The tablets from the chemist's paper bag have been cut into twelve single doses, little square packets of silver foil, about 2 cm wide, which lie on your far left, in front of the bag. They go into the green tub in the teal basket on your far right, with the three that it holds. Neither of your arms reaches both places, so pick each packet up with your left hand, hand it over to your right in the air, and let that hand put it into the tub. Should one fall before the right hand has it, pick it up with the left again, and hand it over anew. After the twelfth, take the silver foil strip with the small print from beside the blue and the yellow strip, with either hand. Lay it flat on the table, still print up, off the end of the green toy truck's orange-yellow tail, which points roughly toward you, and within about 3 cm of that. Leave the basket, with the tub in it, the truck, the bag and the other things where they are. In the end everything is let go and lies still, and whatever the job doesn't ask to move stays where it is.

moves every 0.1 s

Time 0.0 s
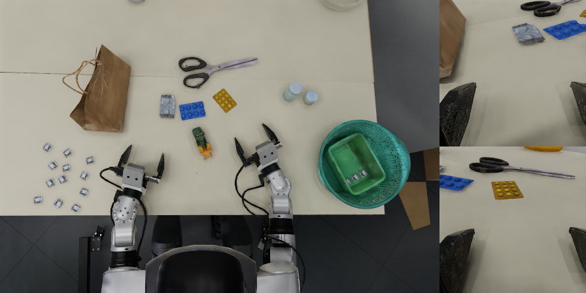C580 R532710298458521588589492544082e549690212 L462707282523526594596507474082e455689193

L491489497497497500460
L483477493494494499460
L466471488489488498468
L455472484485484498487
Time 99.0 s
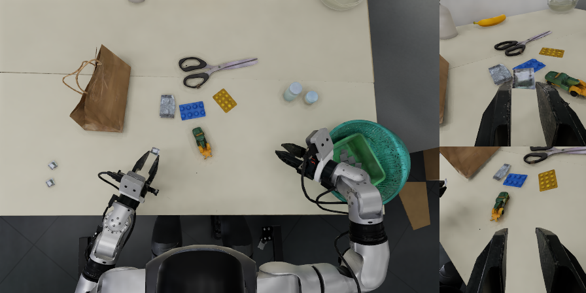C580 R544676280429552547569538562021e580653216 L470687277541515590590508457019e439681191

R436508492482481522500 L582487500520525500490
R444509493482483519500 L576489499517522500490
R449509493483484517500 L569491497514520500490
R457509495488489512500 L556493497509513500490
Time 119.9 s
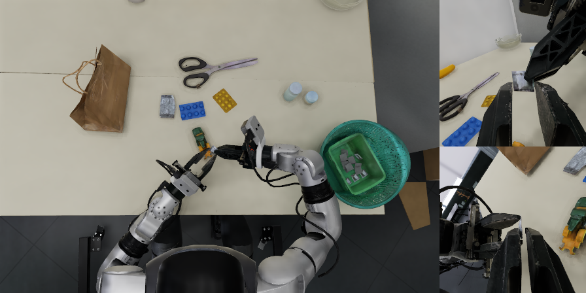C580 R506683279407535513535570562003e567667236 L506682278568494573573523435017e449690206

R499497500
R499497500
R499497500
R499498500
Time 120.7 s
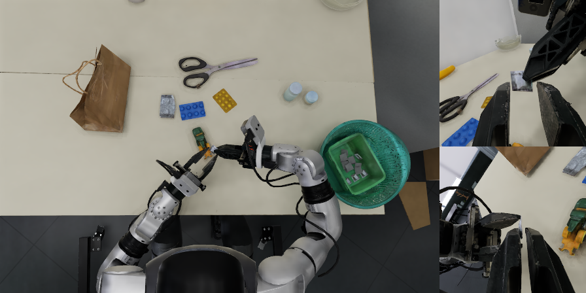C580 R506683279407535514536569562003e567667236 L506682278568493573572523435021e449690206

R507498500501500500498 L491502495499499500507
R515497499501501499498 L481503490
R526497500504504495498 L468503495493492501500
R531497499506507492498 L460502504488487501500
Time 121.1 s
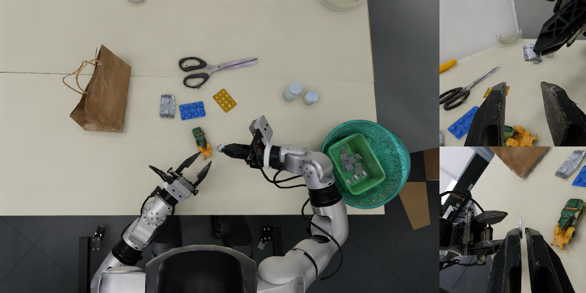C580 R510681279408536517538567563003e569665234 L502683275567496574573521435028e446689202

R539494499509511487498 L455503515482482502500
R545491500512515485498 L453507520479479502500
R553489500513516482498 L455510524477478503512
R557485501515517481498 L455514526476478503512
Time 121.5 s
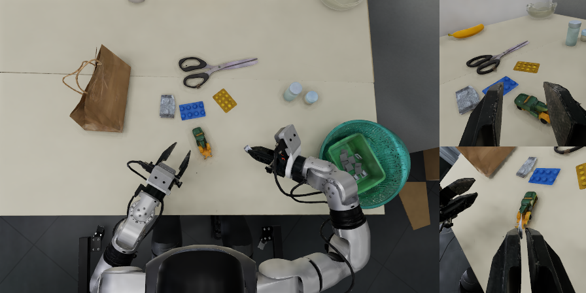C580 R529680279423551539563548561003e577659222 L486684282547517587587508451036e446688204

R563484502515517479498 L460521529475478503517
R567484502515517478498 L464528530474477503511
R574485503514516475498 L473535532473477504514
R579487502512515474498 L478540532472478504509
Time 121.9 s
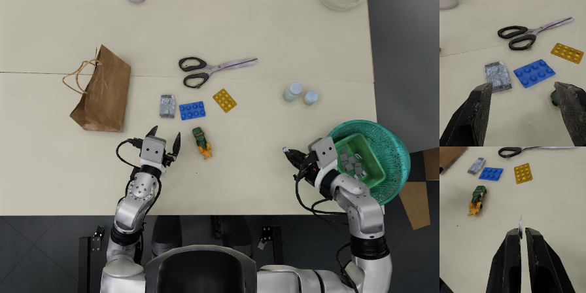C580 R553677278447561559583522552003e581652209 L477690294525540588596499474055e454690219

R583490500508514473498 L484541528474480504509
R586493498505514473498 L487539524477481504505
R587501496501513474498 L489532520482485504500
R586508493497511475498 L491525517486488504500
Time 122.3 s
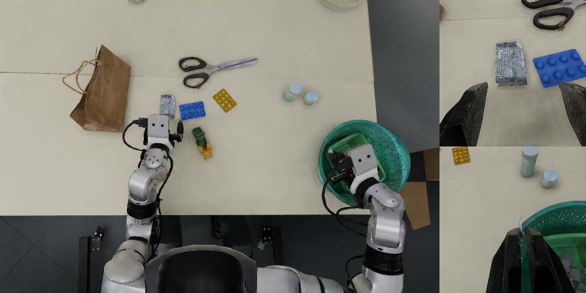C580 R577676278472567568591497541003e581648204 L476700303509559580600496491061e464688230

R573523492494509478498 L492517510491493503500
R560538490491508480498 L495509504495496502500
R539545490490506486498 L496502502
R527544490490504488498 L497498502
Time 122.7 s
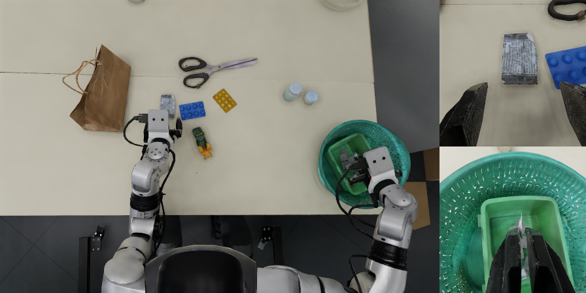C580 R598686276494575565591478534003e581648205 L474704305503566575600498497061e466687233

R515530491492503493498 L498498502
R510518491494502496498 L498498501
R507508493497502498498
R506505494498501498498
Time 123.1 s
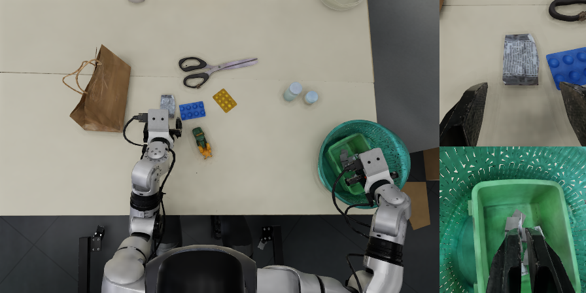C580 R599691275497578563591476534003e581649206 L474704305503566575600499498061e466686234

R506504495497501498498
R506503495497501497498
R505502496498501498498
R503502497
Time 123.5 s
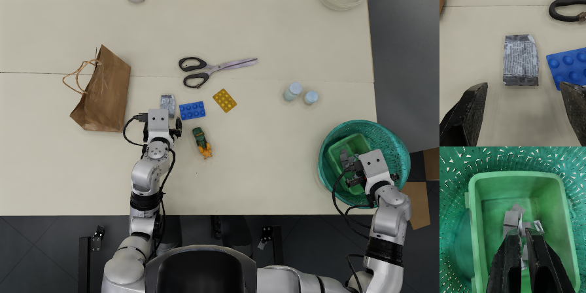C580 R600692274498579561591476534003e581649206 L474704305502566575600499498061e466686234

hold
hold
hold
R502506501498501498498
R503513502496502495498
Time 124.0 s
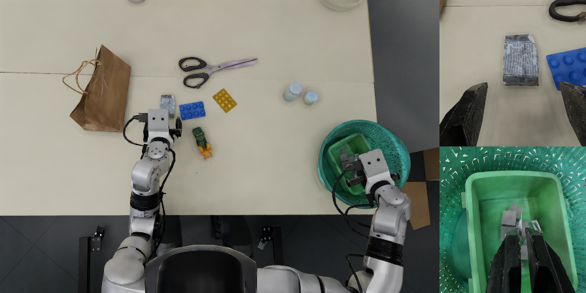C580 R601692275500579561591474533003e581649206 L474704305502566575600499498061e466686234

R503520501493502493498
R503523499491502492498
R502522498491502493498
R501520497492502493498
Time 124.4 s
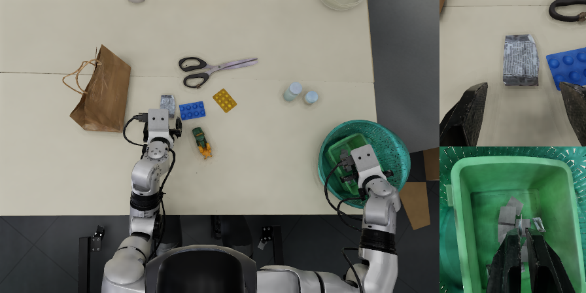C580 R602698276509583555589469533003e581650210 L474704305502566575600499498061e466686234

R501513497495501496520
R499508497497500498520
R499503498499499499514
hold
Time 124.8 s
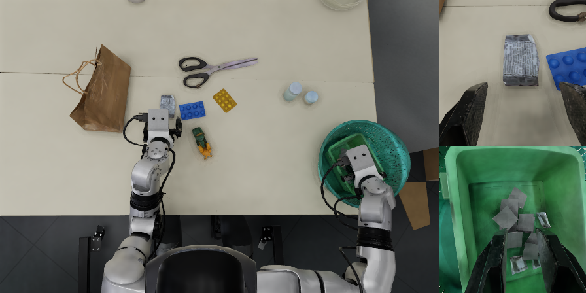C580 R602701275511585552588468533021e581651210 L474704305502566575600499498061e466686234

hold
R499499502
hold
hold
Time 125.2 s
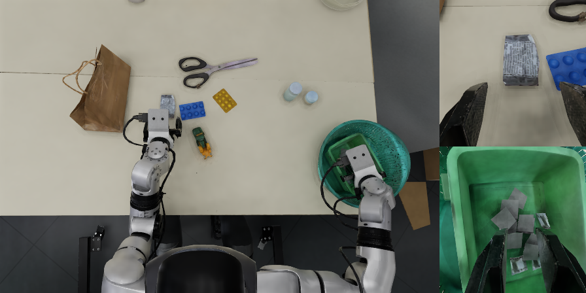C580 R602701275511585552588467534021e581651210 L474704305502566575600499498061e466686234

hold
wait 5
R499487500503499504500 L499506507
R498473500506498508500 L498513513
R496455503511497513500 L497518517
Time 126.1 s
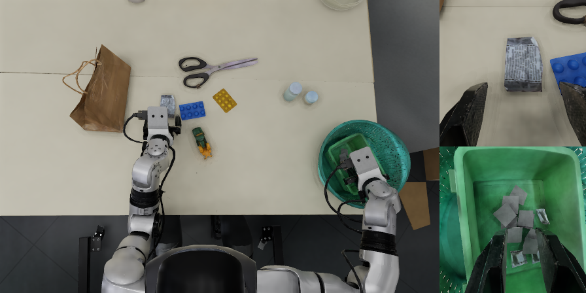C580 R602697273506584553589471535021e581649209 L473706308502566575600499499061e465686235

R493442508516496516500 L498520517
R485442510517496516500 L499515513
R478444512517496515500 L499512508
R473457512514497513500 L499508503
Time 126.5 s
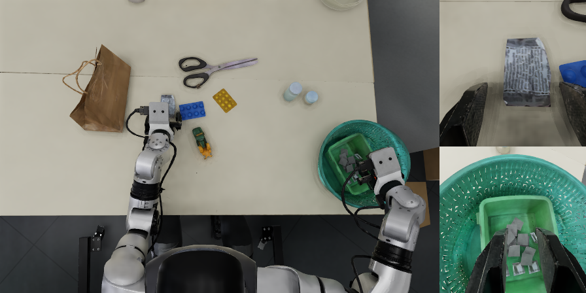C580 R597680276490574567592481534021e581646205 L473711311502566575600498499061e464685236

R473470510511497512500 L499507502
R481484506506498508500 L499505501
R491492503503499504500 L498506500
R497497501 L498504499500500501472
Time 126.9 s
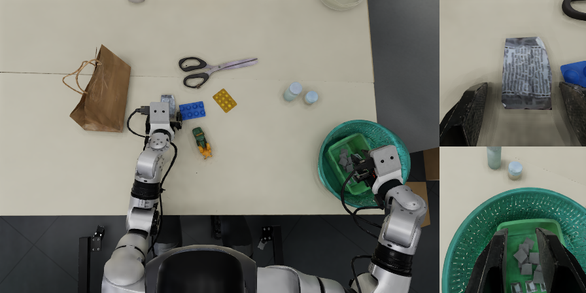C580 R592674278483568571592485535021e581646205 L473712312502566575600498498056e464685236

R499498500 L498504499500500501472
R499498500 L499503499500500501483
R499498500 L499503499500500501490
L498503498499500500490
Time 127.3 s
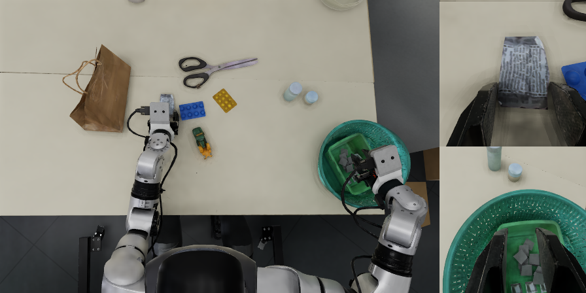C580 R592674278483567572593486535021e581646205 L473712312502565576600499499044e464685236

L499503498499500500490
L499503498
L499503498
L499503498
L499503499
L499502499
L499502499
L499502499
L500502499
L500496499
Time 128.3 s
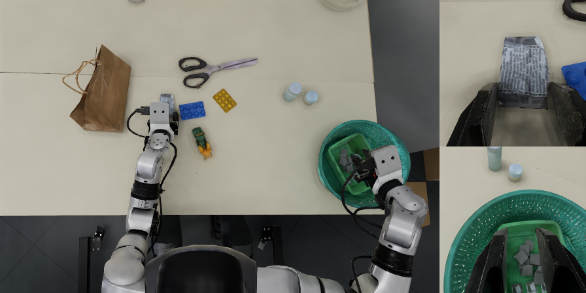C580 R591674278483567572593486535021e581646204 L473712312502565576600499498044e464685236

L499490499
L504480494500502500490
L508471491501503499490
L516464485503512499490
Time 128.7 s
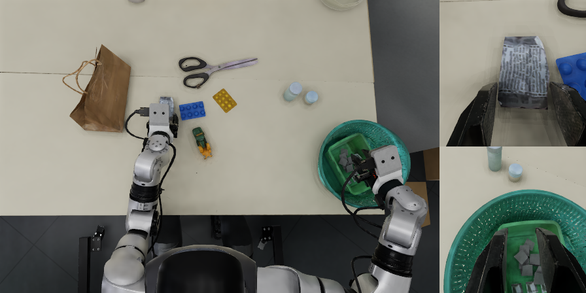C580 R591674278483567572593486535021e581646204 L474708308504568574600500495044e463685235

L522465478503520499490
L530473470503527499490
L536481464503531498490
L539488461502532497490
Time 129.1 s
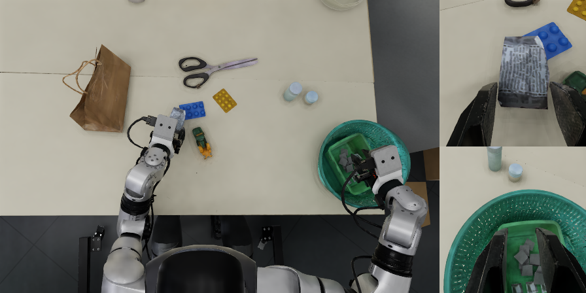C580 R591674278483567572593486535021e581646204 L480702299522568570596500471044e459686233

L539489460503533497490
L540491459503533497490
L538492459503533497490
L539492459502532497490
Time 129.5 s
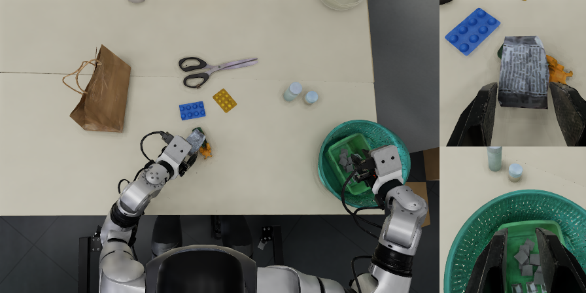C580 R591674278483567572593486535021e581646204 L491702284546568557578500437044e450686229

L539493458502531497490
L535503462502522496490e487496494
L530512467502512496490e492502487
L522519479502505496490
